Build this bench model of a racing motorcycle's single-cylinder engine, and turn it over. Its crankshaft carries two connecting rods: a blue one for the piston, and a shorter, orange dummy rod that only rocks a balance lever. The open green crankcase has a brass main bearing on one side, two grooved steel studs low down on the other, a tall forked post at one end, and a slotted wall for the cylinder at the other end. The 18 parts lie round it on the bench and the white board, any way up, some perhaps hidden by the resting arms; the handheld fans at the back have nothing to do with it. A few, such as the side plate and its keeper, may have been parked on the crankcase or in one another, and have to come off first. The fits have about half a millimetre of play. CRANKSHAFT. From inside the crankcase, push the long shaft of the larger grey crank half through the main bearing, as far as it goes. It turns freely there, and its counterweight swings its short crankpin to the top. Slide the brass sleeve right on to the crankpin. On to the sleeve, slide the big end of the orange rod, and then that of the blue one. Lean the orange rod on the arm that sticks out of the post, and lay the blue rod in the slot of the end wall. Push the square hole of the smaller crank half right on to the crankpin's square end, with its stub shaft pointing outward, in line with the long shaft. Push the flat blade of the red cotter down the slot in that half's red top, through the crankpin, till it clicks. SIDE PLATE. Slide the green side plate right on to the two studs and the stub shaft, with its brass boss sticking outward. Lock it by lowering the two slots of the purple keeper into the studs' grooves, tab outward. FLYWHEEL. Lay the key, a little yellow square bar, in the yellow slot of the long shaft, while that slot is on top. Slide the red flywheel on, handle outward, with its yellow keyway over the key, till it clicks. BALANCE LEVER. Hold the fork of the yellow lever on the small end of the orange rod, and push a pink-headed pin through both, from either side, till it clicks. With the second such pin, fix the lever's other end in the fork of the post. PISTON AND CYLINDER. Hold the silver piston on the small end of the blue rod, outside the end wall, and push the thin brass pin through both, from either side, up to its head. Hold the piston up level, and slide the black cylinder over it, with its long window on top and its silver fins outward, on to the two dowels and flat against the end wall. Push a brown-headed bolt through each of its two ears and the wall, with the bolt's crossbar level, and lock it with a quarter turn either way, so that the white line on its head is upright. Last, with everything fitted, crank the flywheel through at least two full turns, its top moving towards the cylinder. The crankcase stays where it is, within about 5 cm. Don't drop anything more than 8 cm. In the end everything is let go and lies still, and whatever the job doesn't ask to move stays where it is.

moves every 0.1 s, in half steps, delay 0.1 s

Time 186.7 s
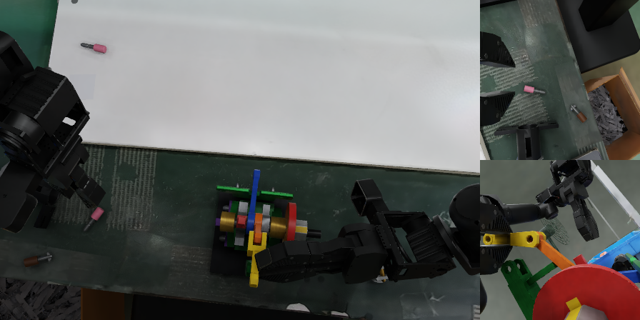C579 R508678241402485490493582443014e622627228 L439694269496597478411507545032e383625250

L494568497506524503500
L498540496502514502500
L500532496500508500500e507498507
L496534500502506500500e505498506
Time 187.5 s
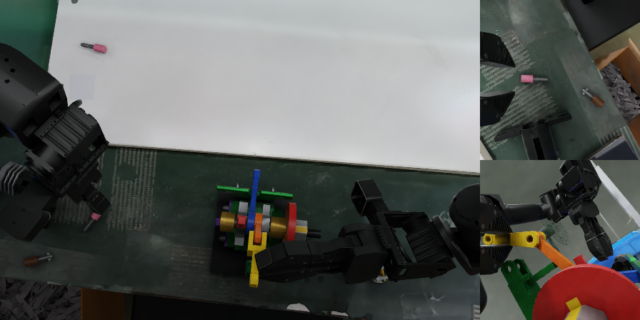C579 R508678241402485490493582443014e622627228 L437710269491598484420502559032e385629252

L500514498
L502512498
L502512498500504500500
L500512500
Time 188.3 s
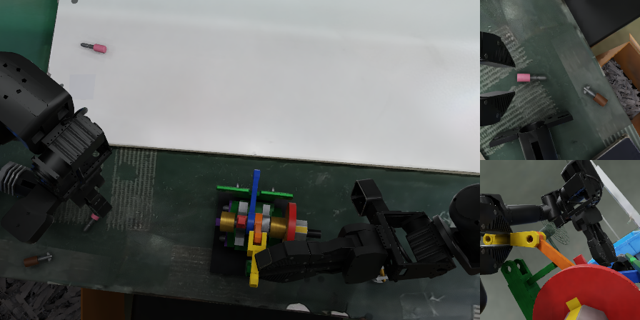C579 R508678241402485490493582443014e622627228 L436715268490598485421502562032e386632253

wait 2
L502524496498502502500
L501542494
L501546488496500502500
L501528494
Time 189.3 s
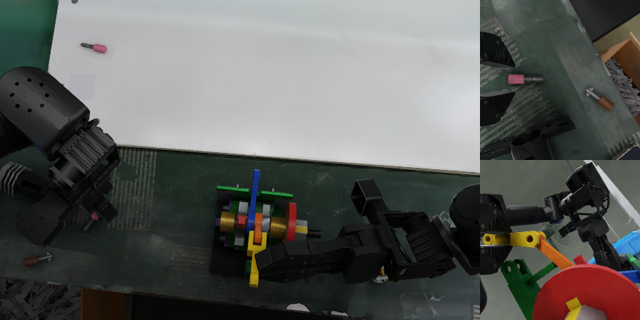C579 R508678241402485490493582443014e622627228 L436725266488598484422501563032e388637253

L500516498
L500512498
L500510498
L500510498
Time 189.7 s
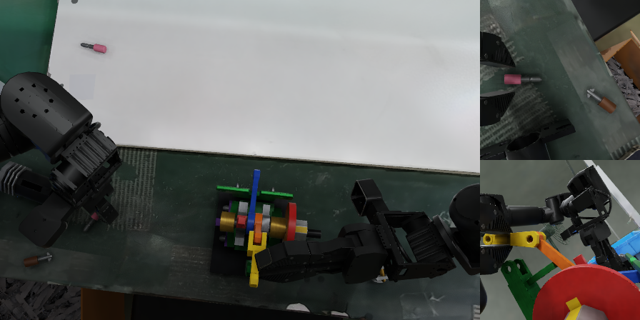C579 R508678241402485490493582443014e622627228 L436728266488598484422501562033e388638253

L500512498
L500510500
L500504500498500500467
L500500500500500500467
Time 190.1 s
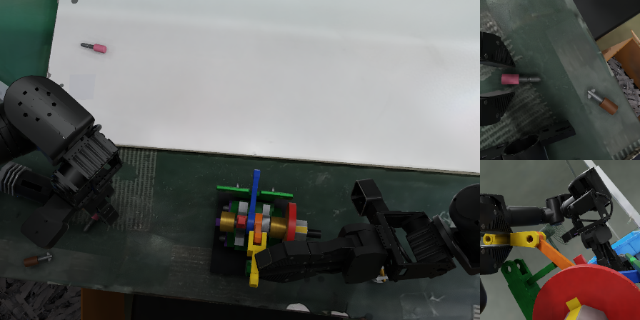C579 R508678241402485490493582443014e622627228 L436730265488598483422501562028e388639253

L500500500500500500476
L500500500500498500487
L500500500500498500487
L500500500500500500487
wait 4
L500480500
L500460500
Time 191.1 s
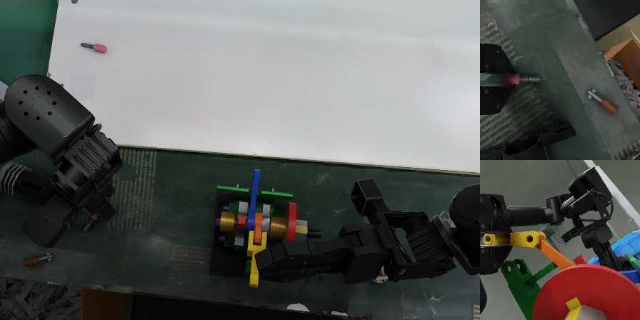C579 R508678241402485490493582443014e622627228 L436730265489598483422502562013e388638253

L508442515500492504490
L515436527499484506490
L523432542497474508490
L525432550495468511490
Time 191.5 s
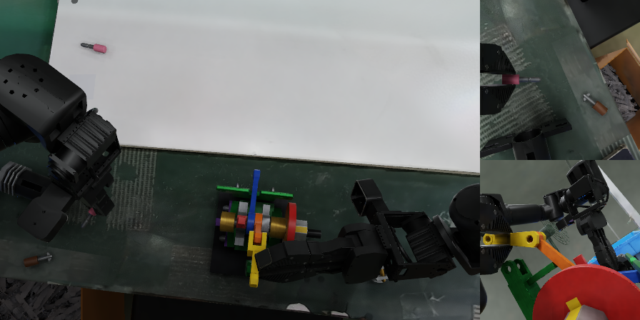C579 R508678241402485490493582443014e622627228 L438718268488597480417501555013e389633255

L528436553497466512490
L527438549498464514490
L531444541496464515490
L532452535495466513490e533450529
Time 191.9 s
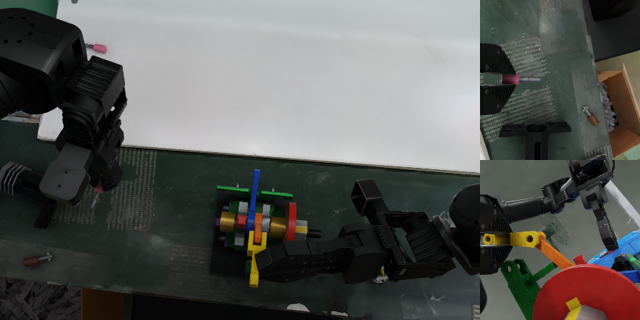C579 R508678241402485490493582443014e622627228 L444705277485595472406495533013e394627261

L533460527495466513490e533448525
L531464525498466514490
L534474514495466513490
L539478508495466513490
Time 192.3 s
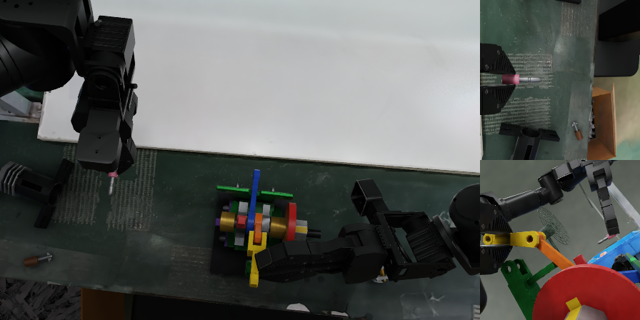C579 R508678241402485490493582443014e622627228 L452697281485593465401488509013e400619266

L539482504495466513490e528464513
L540484500495466513490e530458513
L536488500495466513490
L538492496495466513490
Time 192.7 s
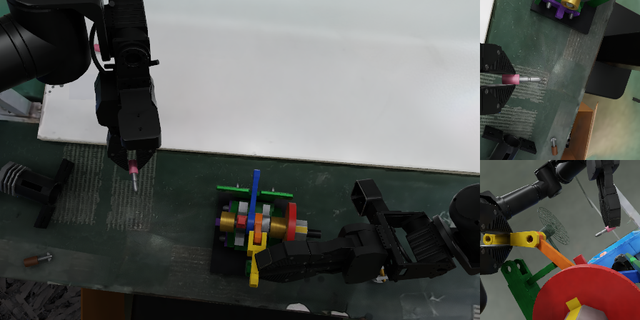C579 R508678241402485490493582443014e622627228 L460694282487590458403479485013e405613268

L541494492493466513490
L543494489493466511490
L541496488495466511490e523474508
L541496486495468513490e525472505
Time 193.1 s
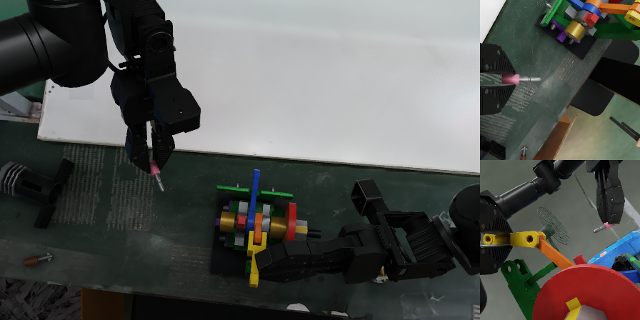C579 R508678241402485490493582443014e622627228 L468693280492587451412471462013e409611270

L537494486495468513490
L536496482493466511490
L534494480493466513490
L536494478495468513490
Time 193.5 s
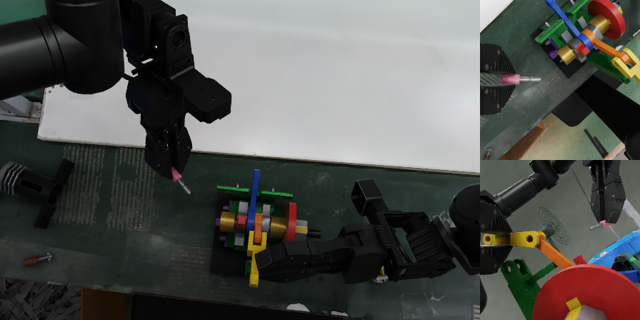C579 R508678241402485490493582443014e622627228 L476692277498584446427462443013e412607270

L533494474495468513490
L529492469495468511490
L524490465495468511490
L522488461493466511490
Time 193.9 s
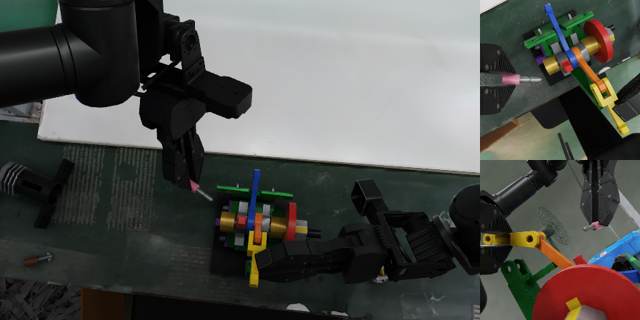C579 R508678241402485490493582443014e622627228 L483691272504582443447454429013e414604270

L517488456493466513490
L513486450495468513490
L511486449495470511490
L507486453495474509490e475508491
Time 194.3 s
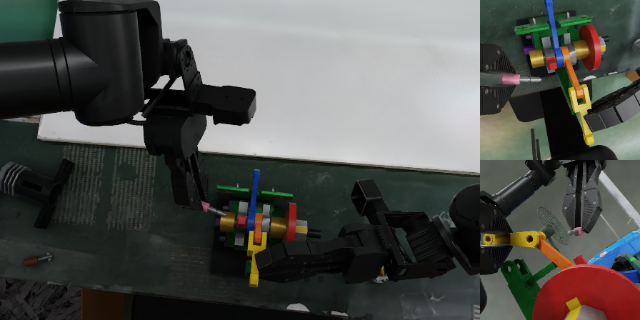C579 R508678241402485490493582443014e622627228 L486689263512580441470447421013e412602269

L502490464497480506490e479512494
L511492473498488504490
L516494480498492502490
L518496484498494502490
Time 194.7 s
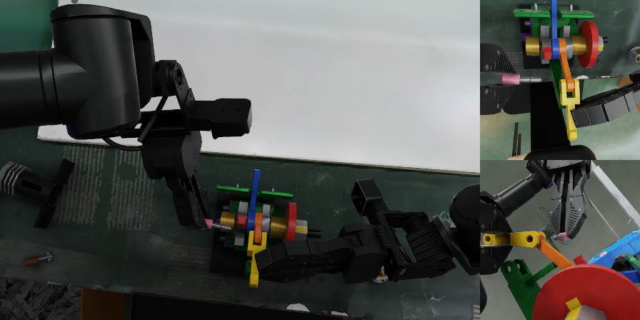C579 R508678241402485490493582443014e622627228 L488687256517580442483444419013e409602268

L515498486
L511498489500496502490
L509498491
L509498491498496502490
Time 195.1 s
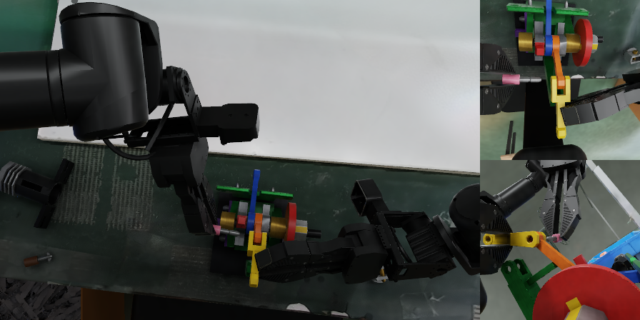C579 R508678241402485490493582443014e622627228 L491686254518580442487444418013e410602269

L509498491
L509498493498496502490
L506498495
hold
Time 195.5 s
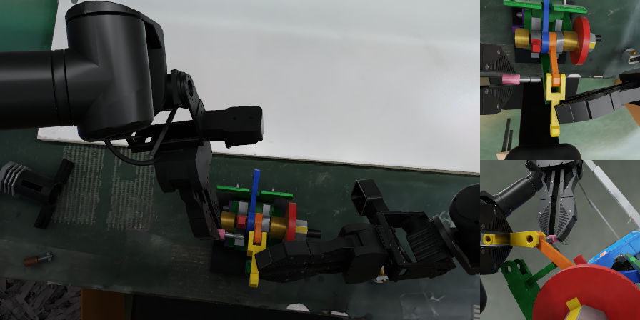C579 R508678241402485490493582443014e622627228 L492686252518579442490443419013e411602269

hold
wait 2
L502500498500500496490
hold
L504500500
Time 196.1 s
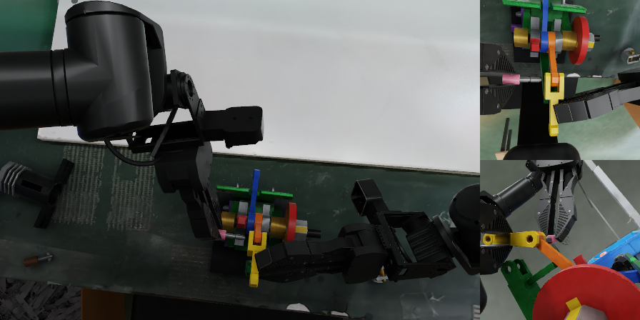C579 R508678241402485490493582443014e622627228 L492686252519579441490442419013e411602269

L510500499
L512500499
L508500499
L508500499
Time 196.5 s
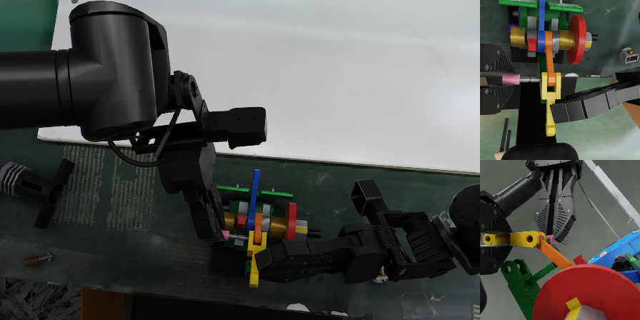C579 R508678241402485490493582443014e622627228 L494686252519579442489442419013e412602269

L510500499
L512500499
L512500497
L512500497
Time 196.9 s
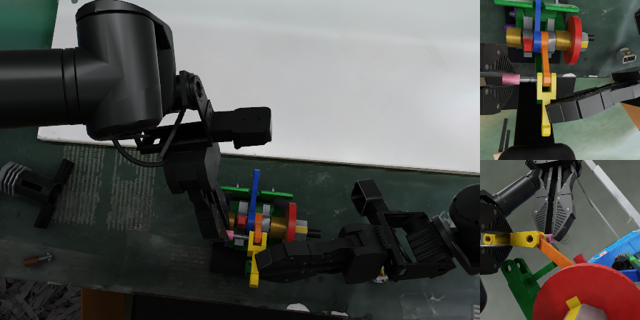C579 R508679241402486490494582443014e622627228 L496686252519579442489443419013e414602270

L508500497
L508500497
L510500497
L514500497
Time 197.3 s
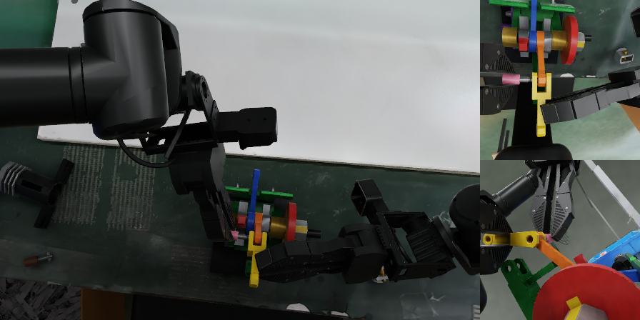C579 R508679241402485490493582443014e622627228 L497686252519579442489443419013e415602271

L510500497
L508500497
L510502497
L512500497
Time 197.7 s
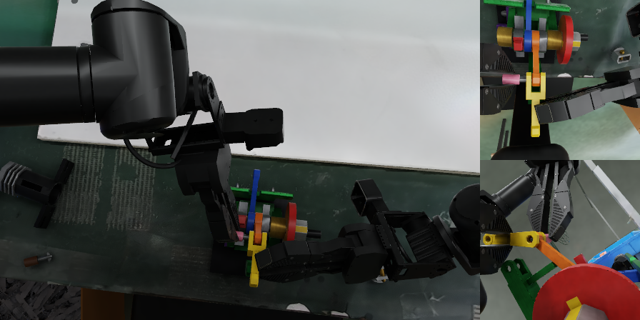C579 R508679241402485490493582443014e622627228 L499686252519579442489443419013e417602271

L508500497
L500500500
hold
hold
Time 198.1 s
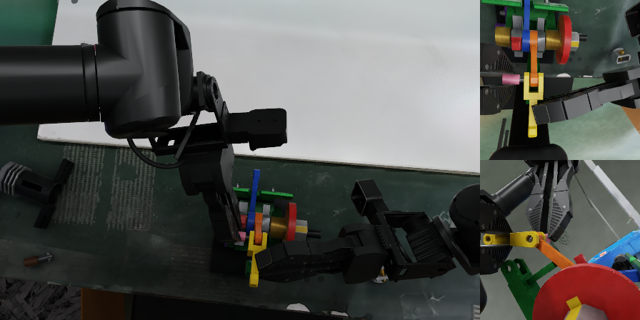C579 R508679241402485490493582443014e622627228 L500686252519579442489443419013e418602271

hold
hold
hold
hold
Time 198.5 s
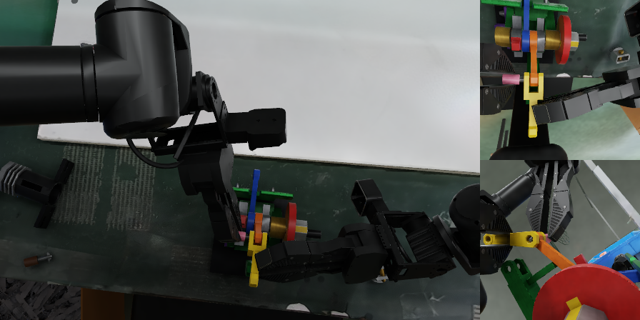C579 R508679241402485490493582443014e622627228 L500686252520579442489443419013e417603271

hold
L502502498
L502502498499498494490
L508502497
L510502497
L510500499
L510500499
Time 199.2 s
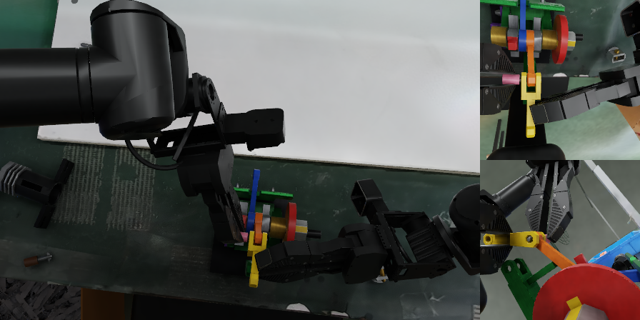C579 R508679241402485490494582443014e622627228 L501686251522578442488443419013e416604271

L510500499
L508500499
L508500499
L500500500
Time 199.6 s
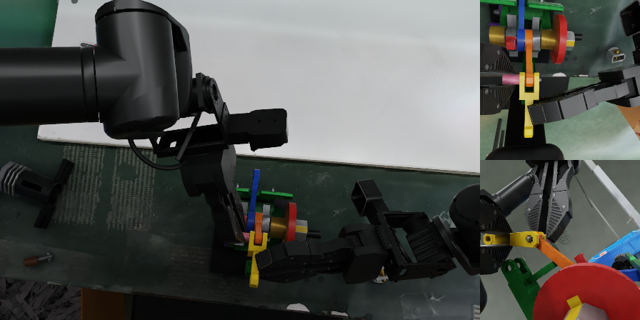C579 R508679241402485490494582443014e622627228 L502686251522578441489442419013e417603272

hold
hold
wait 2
L502500500500500502516
L502500500500500502516
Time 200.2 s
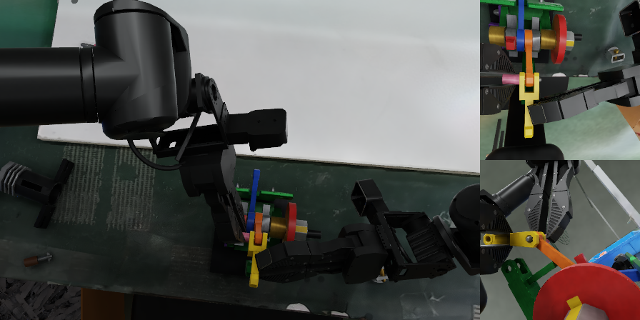C579 R508679241402485490494582443014e622627228 L502686251522578441488442419014e417604272

L500500500500500500514
L498500502500500500506
hold
hold
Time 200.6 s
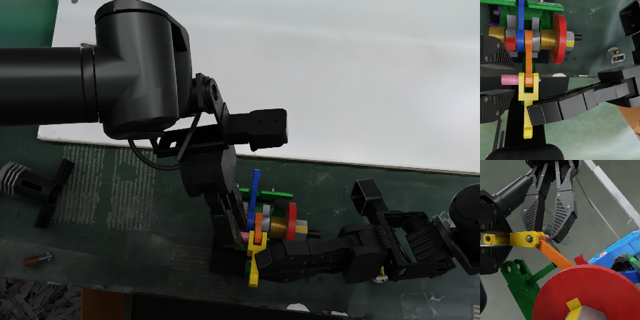C579 R508678241402485490493582443014e622627228 L502686251522578441488443419028e417603272

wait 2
L499492506
L495484513
L494476521
L492472523
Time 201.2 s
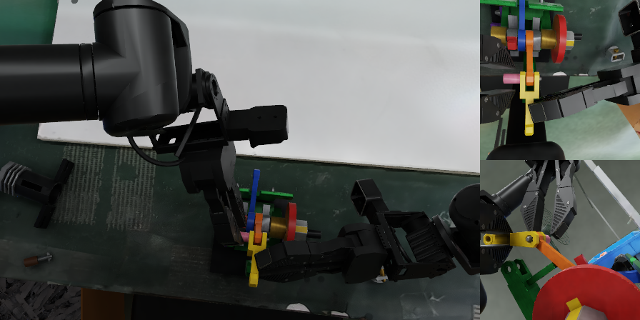C579 R508678241402485490493582443014e622627228 L501684252521578441488442419028e417602271

R502500504502500500490 L489464531
R503500506504500502490 L490462533
R503500508506500501490 L491464531
R500502504 L494478519
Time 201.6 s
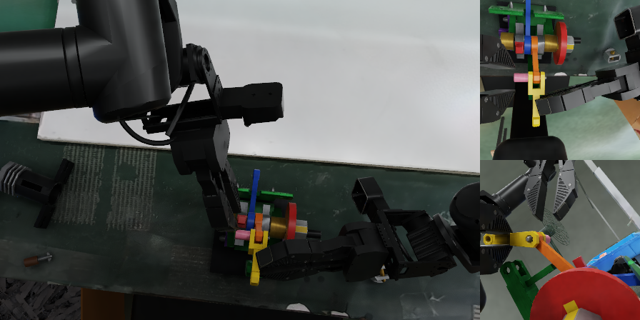C579 R509678242402485490493583445014e622627228 L499677257521578441488442420028e416599270

R501502510510498499490 L497492508e494504499
R504502518516498500490 Le496510500
R504504520522500498490
R502508514526500497490
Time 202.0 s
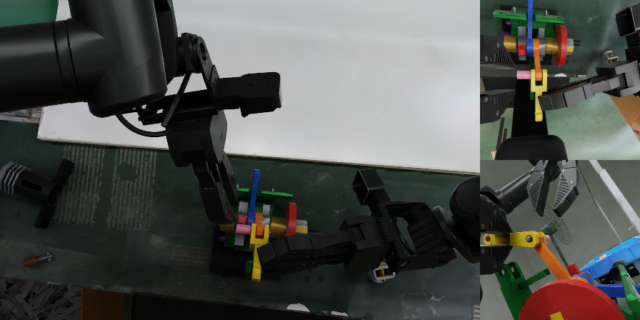C579 R509679244402486488494587452014e622626228 L499675259522578441488442419028e416599270

R501508510528500497490
R499508510526500497490
R501504506514500498490
R500506504516500498490
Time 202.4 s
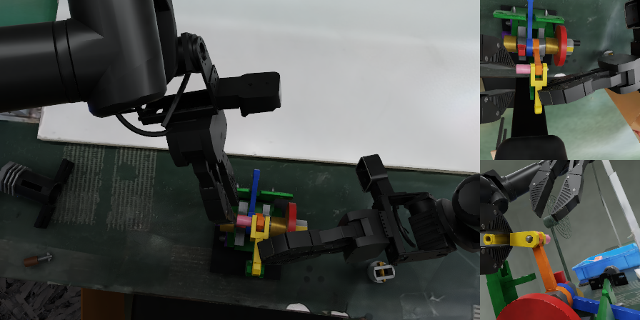C579 R509681246402490485496594467014e623626227 L499675259522578441488442419028e416599270

R500510504524500495490
R500506504518500498490
R500506504518500498490e508506483
R500510504524502497490e510508479
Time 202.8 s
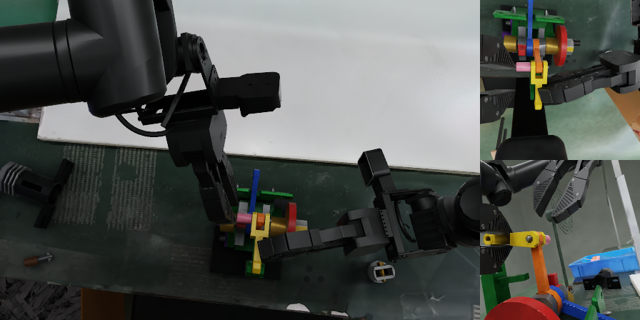C579 R510682246401494484498598480014e624625225 L499676259522578441488442419028e416599270

R500506502516502498490
hold
hold
hold
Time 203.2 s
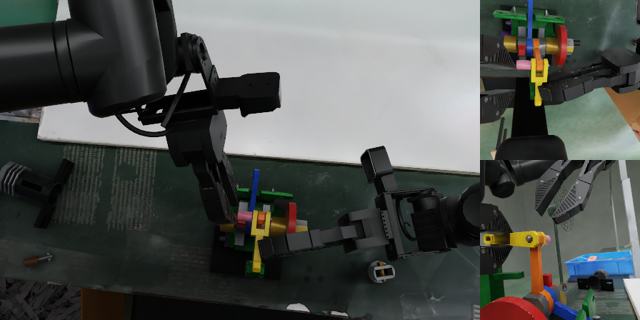C579 R510683247401497484498599488014e625626223 L499676259522578441488442419028e416599270

hold
R500502500504500500490
R500504498506500499490
R498506498510500499490
R500508500516500498490
R500508500518500498490
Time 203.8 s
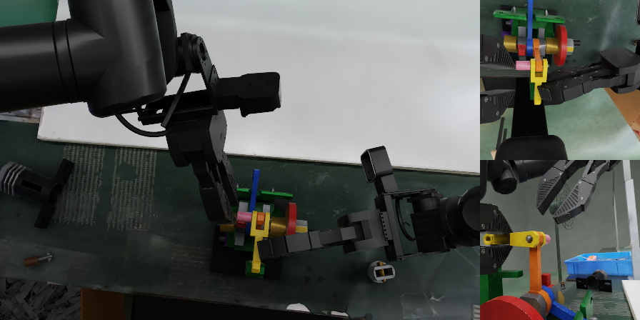C579 R510684247401498484499600494014e625626222 L499676259522578441488442419028e416599270

R500508500518500498490
R500506500518500498490
R500508500518500496490
R500508498518500496490
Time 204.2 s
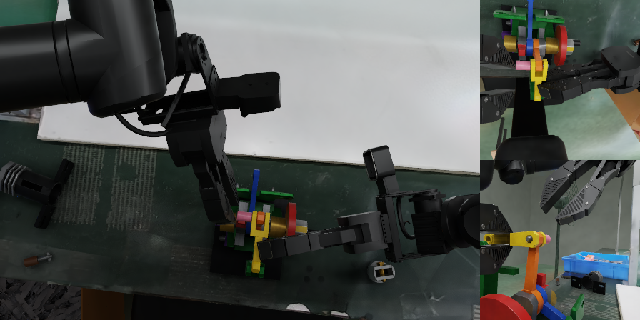C579 R510686247401502484501600507014e626626220 L499676259522578441488442419028e416599270

R500506498518500498490
R500506500516502498490
R500508498516502498490
R499506494512500499490
